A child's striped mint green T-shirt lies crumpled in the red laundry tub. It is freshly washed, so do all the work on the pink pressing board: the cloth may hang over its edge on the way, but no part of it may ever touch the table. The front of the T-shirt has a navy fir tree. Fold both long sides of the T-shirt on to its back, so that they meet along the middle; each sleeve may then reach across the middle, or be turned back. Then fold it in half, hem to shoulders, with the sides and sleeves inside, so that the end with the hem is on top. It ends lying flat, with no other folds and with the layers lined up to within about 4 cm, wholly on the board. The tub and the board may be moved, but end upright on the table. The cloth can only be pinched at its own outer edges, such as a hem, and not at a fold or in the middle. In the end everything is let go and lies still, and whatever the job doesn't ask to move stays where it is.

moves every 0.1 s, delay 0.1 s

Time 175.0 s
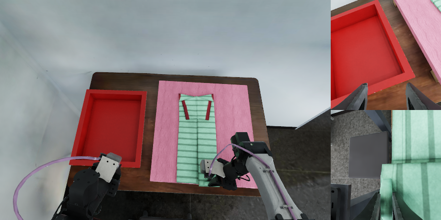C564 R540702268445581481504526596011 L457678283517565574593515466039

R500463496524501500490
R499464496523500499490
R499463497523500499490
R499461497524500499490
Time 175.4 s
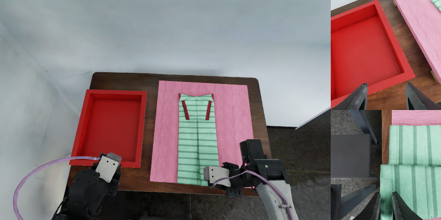C564 R540692266446584501504502600011 L457678283517565574593515466039

R499457498526501500490
R499453499528501500490
R498451500528501500490
R499450500528501500490
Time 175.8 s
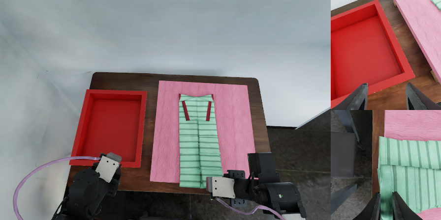C564 R540681264448582521504477597011 L457678283517565574593515466039

R499451499528501501490
R500464502521501501490
R499475504514501501490
R499484507509501501490
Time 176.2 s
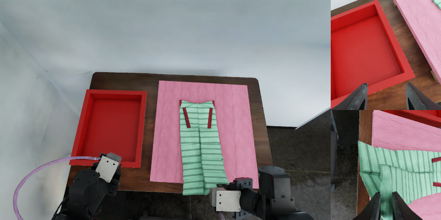C564 R540672262448577537504459591011 L457678283517565574593515466039

R498488508507501501490
R498487507507501501490
R498487507507500501490
R499488506507500501490
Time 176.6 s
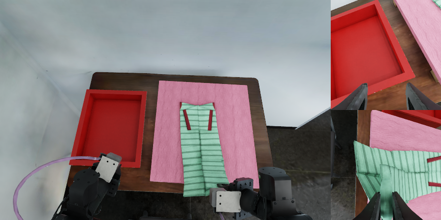C564 R540671263448577538504458591011 L457678283517565574593515466039

R499491505505500501490
R500495502503500501490
R500497501
hold
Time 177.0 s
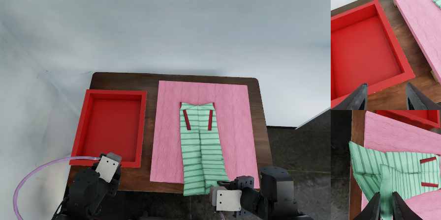C564 R540670264448575541504455589011 L457678283517565574593515466039

hold
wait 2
R501496513
R504492528501499500490
R505490538
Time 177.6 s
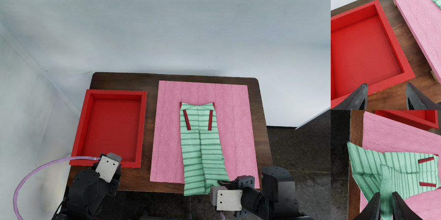C564 R541667267449574543505453588011 L457678283517565574593515466039

R505493543501496500490
R504492542502495501490
R504490541503495501490
R502488540503495501490
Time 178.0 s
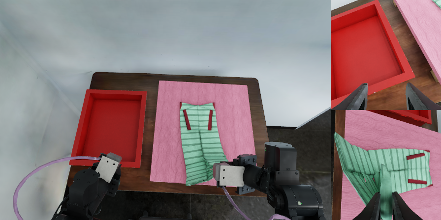C564 R543665282449575541505455589011 L457678283517565574593515466039

R501490541502495501490
R502493541500496501490
R501496541498497501490
R500498541497497501490
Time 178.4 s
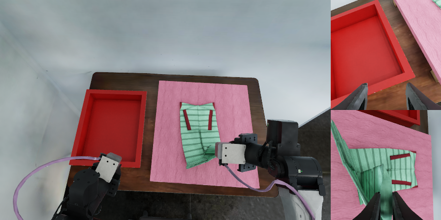C564 R545661297448575541503453588011 L457678283517565574593515466039

R499500539495498501490
R499506537492498501490
R499510536490499501490
R498512534489499501490
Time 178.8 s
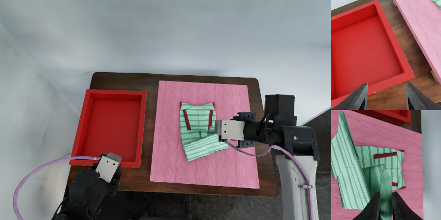C564 R545660312447575540502455589011 L457678283517565574593515466039

R498518533488500501490
R498522532488500502490
R498525530487501502490
R498530529487502503490
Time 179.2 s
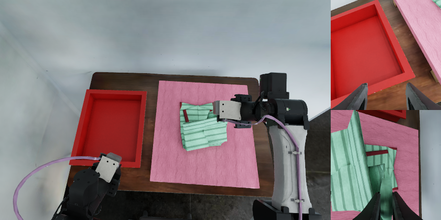C564 R546663326447577536503459591011 L457678283517565574593515466039

R497534527487503504490
R497536525487504504490
R496538524488505505490
R496539524489506505490
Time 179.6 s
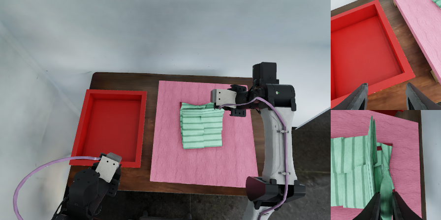C564 R546672337447578533507466594011 L457678283517565574593515466039

R497539522489506506490
R497529518492505505490
R497527515493505505490
R496524511493504505490
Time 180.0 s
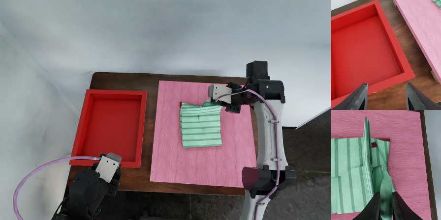C564 R546680343446579530513472595011 L457678283517565574593515466039

R496523511493504505490
R496527510492503505490
R497526508492503504490
R497522506493503504490
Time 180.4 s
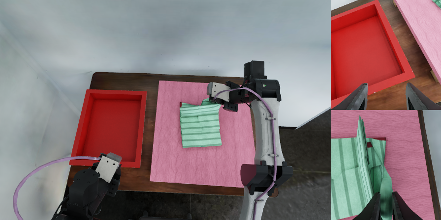C564 R545685346445578530517476596011 L457678283517565574593515466039

R497517505495502504490
R497517505495502504490
R497519505494502504490
R498522504493502503490
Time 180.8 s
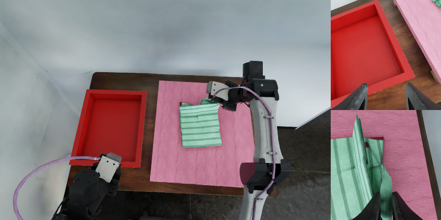C564 R545686348444577531519476595011 L457678283517565574593515466039

R498520502494501503490
R498516501495501502490
R498512499495500502490
R498513498495500502490
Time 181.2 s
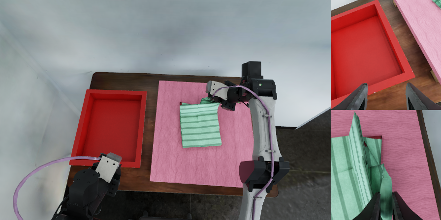C564 R545687349444577531520477595011 L457678283517565574593515466039

R498513497495500502490
R498514496494500502490
R498512497495500502490
R499508498496500502490
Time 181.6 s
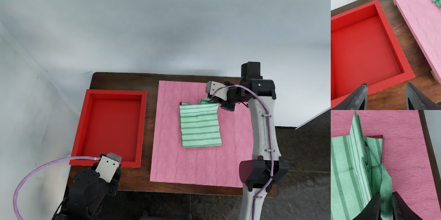C564 R544689349444577529521479596011 L457678283517565574593515466039

R499506498497500501490
R500504498
hold
hold
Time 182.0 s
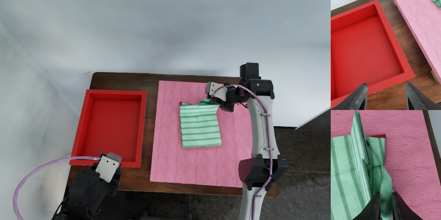C564 R544691349443577527521482596011 L457678283517565574593515466039

hold
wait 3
R501499500500500500540
R500499500500500500540
R500499500501500500529
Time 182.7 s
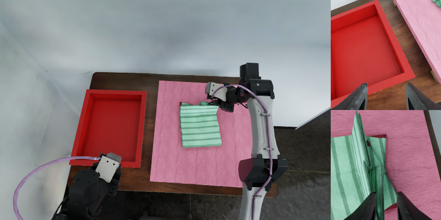C564 R544691348443578526521483596048 L457678283517565574593515466039

R501498501
hold
R501496501
R500496501
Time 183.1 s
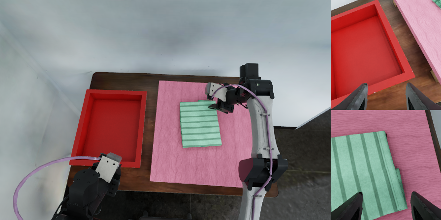C564 R544691348443578526521483596050 L457678283517565574593515466039

R500496501
R500497500
R500497499
R500497499
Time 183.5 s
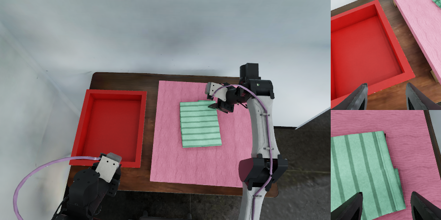C564 R544692349443578526521483596050 L457678283517565574593515466039

R500502504
R500508508503501500500
R499510518505503501500
R499511527507504501500
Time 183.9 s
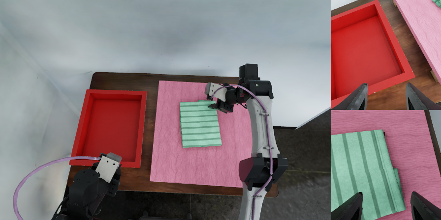C564 R544695350443577527522483596050 L457678283517565574593515466039

R499502536510506502500
R499502540511506503500
R505491535511508503500
R511482528511508504500
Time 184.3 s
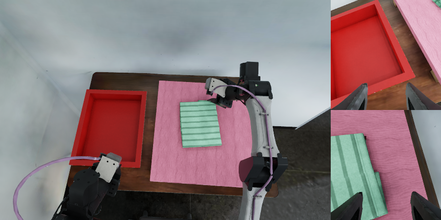C564 R544691359443572540527471592050 L457678283517565574593515466039

R527471512509508503500
R542461498508507502500
R551451486508506501500
R553446478508504501500
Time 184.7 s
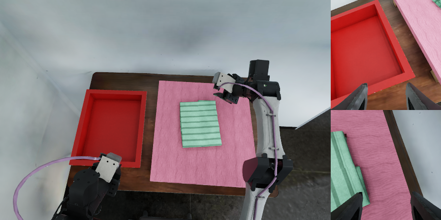C564 R556683361446567550536465586050 L457678283517565574593515466039

R532463481505501500500
R511482488
R497497495500497500500
R490502497499496500500
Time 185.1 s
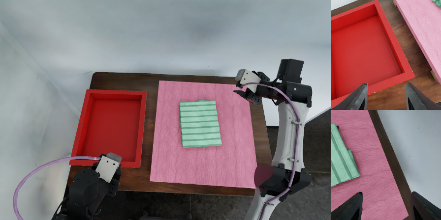C564 R567673357448565555540462583050 L457678283517565574593515466039

R491501499500496500500
R494501500
R498504502
R501508502
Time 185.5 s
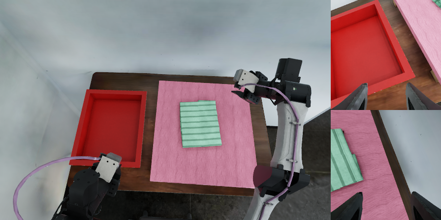C564 R564671356446564554537460584050 L457678283517565574593515466039

R501509503
R502508503
R501506503
R501503501
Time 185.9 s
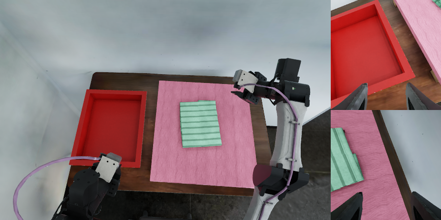C564 R565673356445565553537461585050 L457678283517565574593515466039

hold
hold
hold
hold
hold
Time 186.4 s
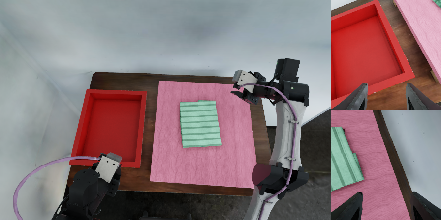C564 R565674356445565553537462585050 L457678283517565574593515466039

R501497500
R501496500
R501495500
R500495500
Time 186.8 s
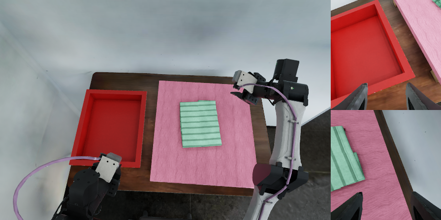C564 R565674356445565553537462585050 L457678283517565574593515466039

R500496500
R500496500
R500496500
R500496500
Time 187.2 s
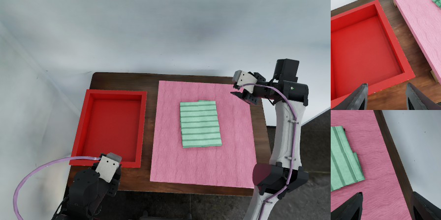C564 R565674356445565553537462585050 L457678283517565574593515466039

done
